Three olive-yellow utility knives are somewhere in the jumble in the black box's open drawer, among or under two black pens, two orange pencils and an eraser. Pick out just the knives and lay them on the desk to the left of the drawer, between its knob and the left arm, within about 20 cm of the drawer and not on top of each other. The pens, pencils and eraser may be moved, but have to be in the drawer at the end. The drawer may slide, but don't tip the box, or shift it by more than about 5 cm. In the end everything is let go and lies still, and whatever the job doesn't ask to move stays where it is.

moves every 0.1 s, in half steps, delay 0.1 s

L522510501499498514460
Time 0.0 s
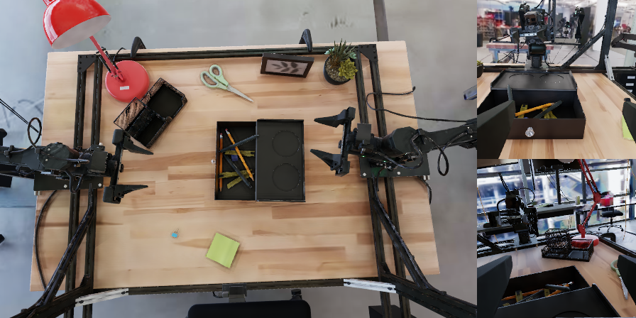C579 R544692299402495519518511598080 L441697276600501493493497400080

L544520503498496530460
L574526505499494548460
L592538506498492562479
L604542505498490570490
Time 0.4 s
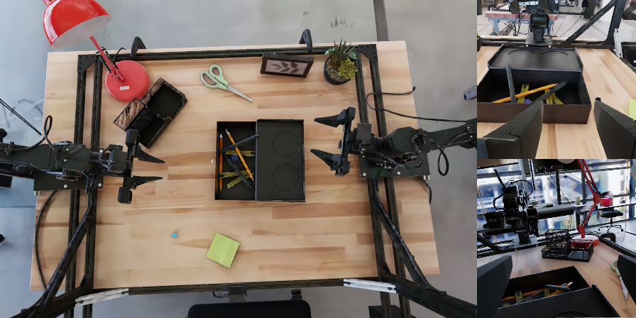C579 R544692299402495519518511598080 L454703277595532497498495400029

L604546505497490572500
L604544507500490570500
L602544509498490570500
L596548506498490570500
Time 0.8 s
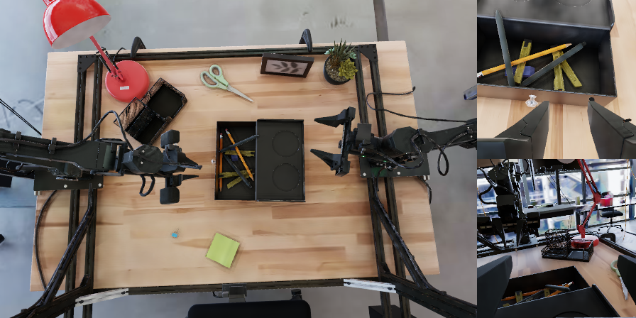C579 R544692299402495519518511598080 L474713278567574502507496400027

L588552504498490570500
L570556502498492560500
L552554503499494552500
L532546502498496538500
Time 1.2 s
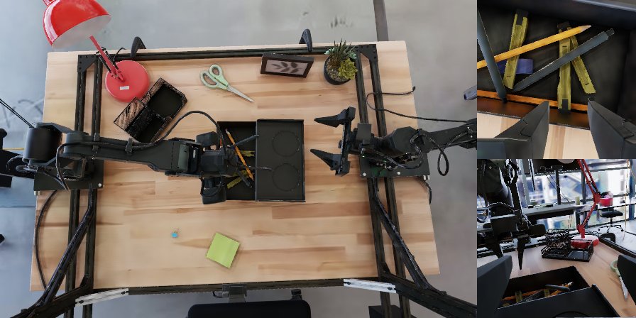C579 R544692299402495519518511598080 L489725279526596503515499401027

L520532499498496526500
L510518501499498512500
L504506500
hold
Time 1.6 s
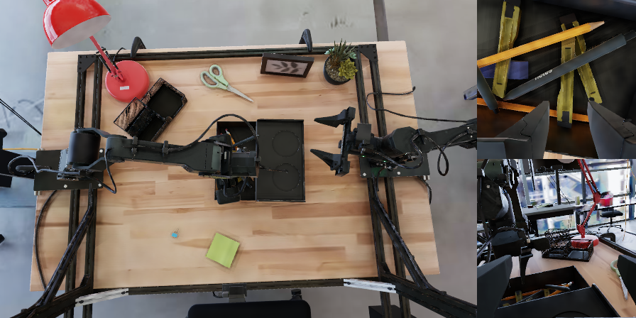C579 R544692299402495519518511598080 L491729279518598503516500401027

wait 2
L496512500
L494522500
L494538498
L492548499
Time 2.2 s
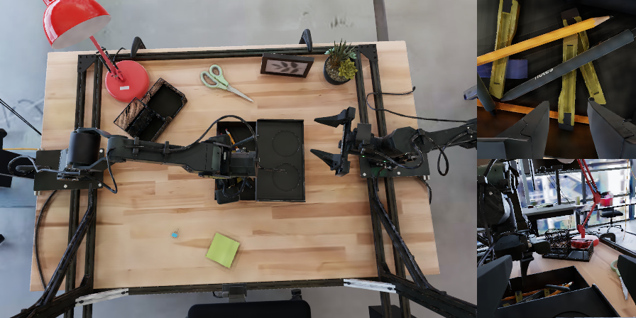C579 R544692299402495519518511598080 L490733279518598503516500401027

L496542500
L500530500
L502520500
L502516502
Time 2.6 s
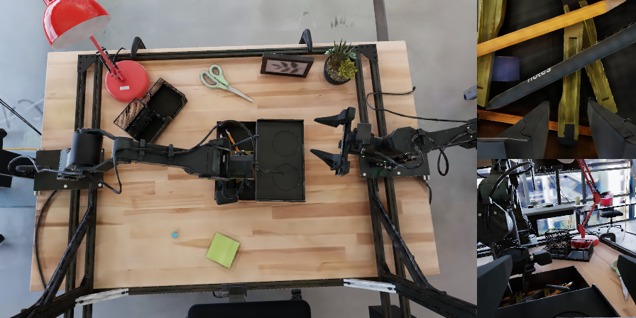C579 R544692299402495519518511598080 L490740279518598503516500401027

L502512500
L500506500
L500504500
hold
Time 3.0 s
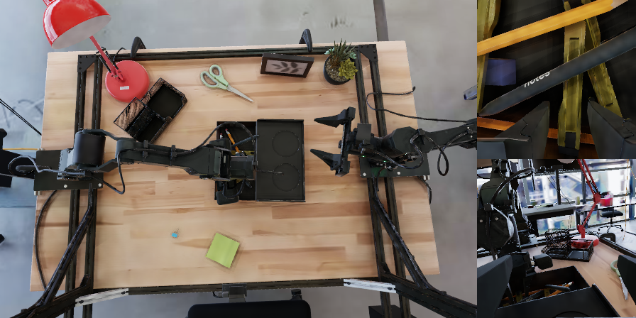C579 R544692299402495519518511598080 L490741279518598503516500401027

hold
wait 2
L500502500500500500474
L498500500500500500474
L500500500500500500485
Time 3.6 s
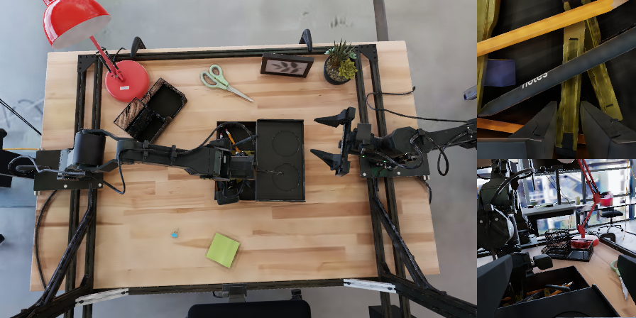C579 R544692299402495519518511598080 L490741279518598503516500401016

L498500500500500500485
L500500498500500500485
hold
hold
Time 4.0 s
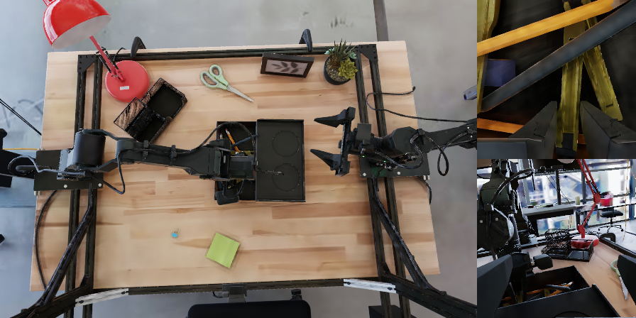C579 R544692299402495519518511598080 L490741279518598503516500401016

hold
hold
hold
L500494502499506510490
L502486500499514520490
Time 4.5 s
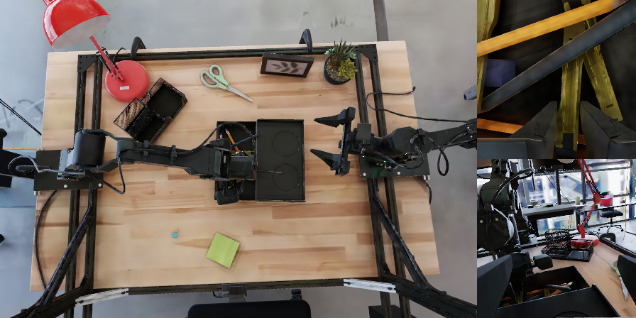C579 R544692299402495519518511598080 L491741279517598503515500401016

L500478500498526534490
L502474498497536540490
L504476496502550530490
L500482494507560518490
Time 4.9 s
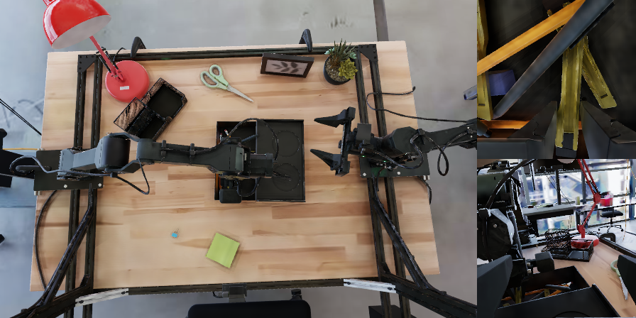C579 R544692299402495519518511598080 L491736279493600500492500400016

L503488488509564511490
L501486490511564509490
L497480486510558505490
L495476484510552501490
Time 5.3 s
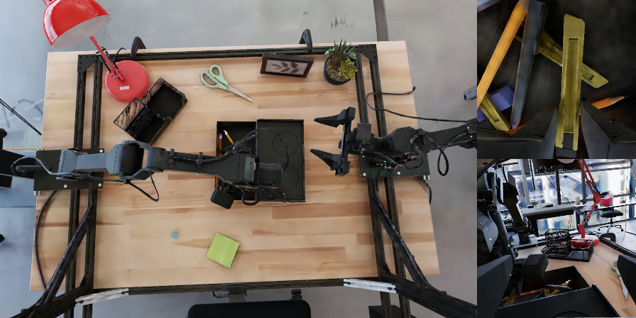C579 R544692299402495519518511598080 L491734276489599510450503414016

L489454491493520486490
L482430499476490472490
L482430503470478470490
L486442503475480476490
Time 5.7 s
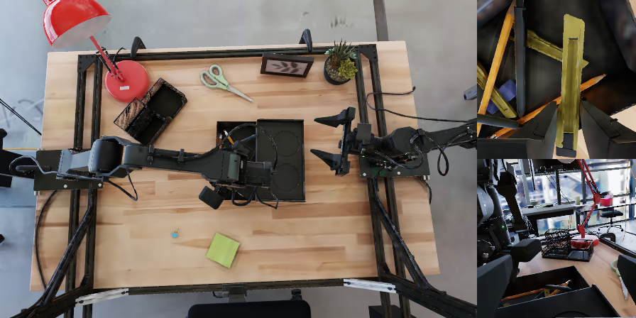C579 R544692299402495519518511598080 L488723276504600500449502414016

L490458499483488483490
L494468500487490487490
L496486500494496494490
L498494498
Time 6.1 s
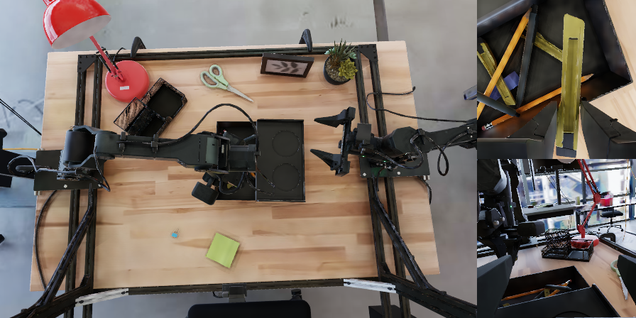C579 R544692299402495519518511598080 L487716276513599492455498411016

hold
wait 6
L476504498500492500490
L452508497500484500490
L414516494498474502490
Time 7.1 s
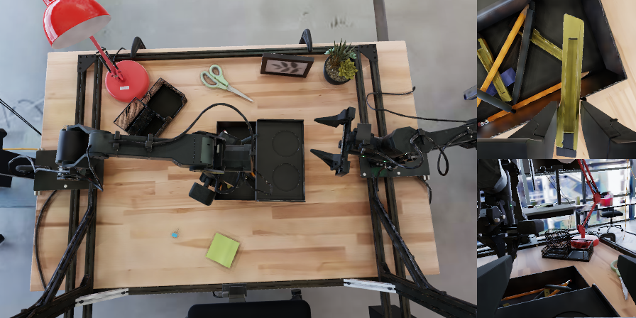C579 R544692299402495519518511598080 L482717275514599493459499409016

L392520491500468500490
L384534491500462500490
L390544491500460500490
L418566493500464500490
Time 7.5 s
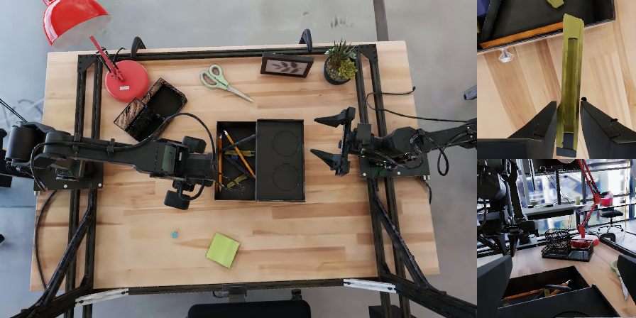C579 R544692299402495519518511598080 L460722273515599497482499402016

L446580497500466500490
L468586498500472500490
L476580498500476500490
L488556499500486500490
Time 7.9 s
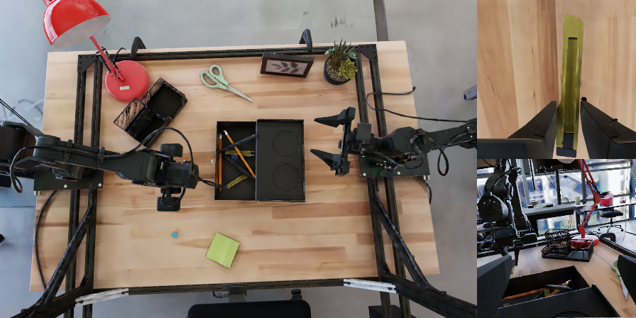C579 R544692299402495519518511598080 L452738273516599501503500400016

L494534500498494500490
L500516500
L498512500
L498506500
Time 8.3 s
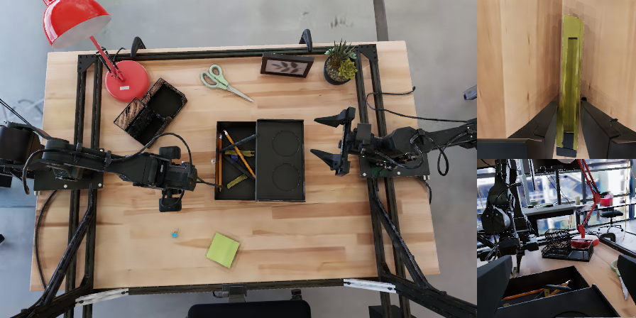C579 R544692299402495519518511598080 L451742273516599501505500400016

hold
hold
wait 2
L500500500502500502514
L500500500500500500514
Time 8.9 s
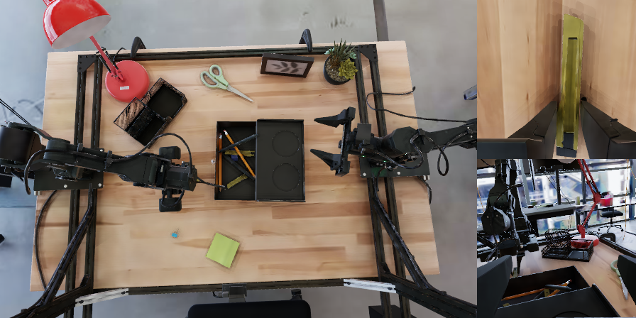C579 R544692299402495519518511598080 L451743273515599501505500400022

L500500500500500500512
hold
L508472501
L512444501
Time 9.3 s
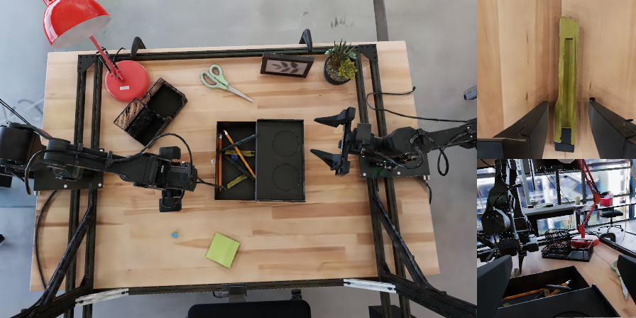C579 R544692299402495519518511598080 L452741273516599501505500400028

L536412500500496500500
L552396503498492502500
L592412502496476500500
L614440503494460500500
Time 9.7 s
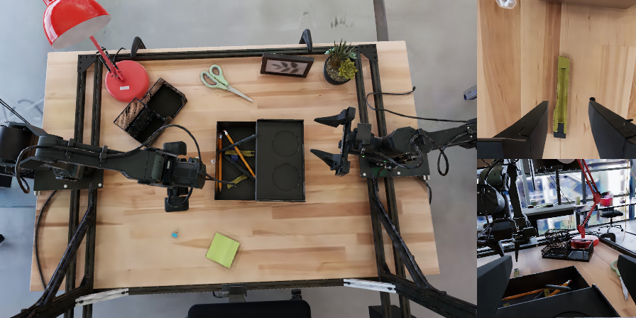C579 R544692299402495519518511598080 L463723273515599501512499401028

L628476504494454502500
L630494504492454499500
L608522503494460502500
L588538504494466502500
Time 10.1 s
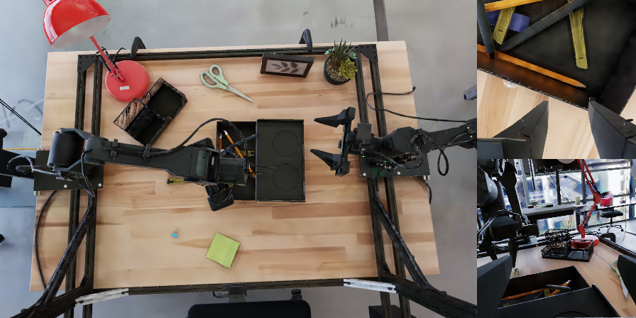C579 R544692299402495519518511598080 L488722274514599502542496410028

L560538504496476502500
L542526501498482500500
L520512499500492500500
L506506498
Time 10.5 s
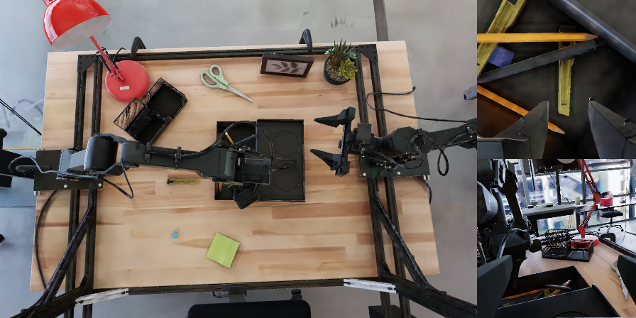C579 R544692299402495519518511598080 L497729274513599502554495416028

hold
hold
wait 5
L502512500
L504520502502500504500
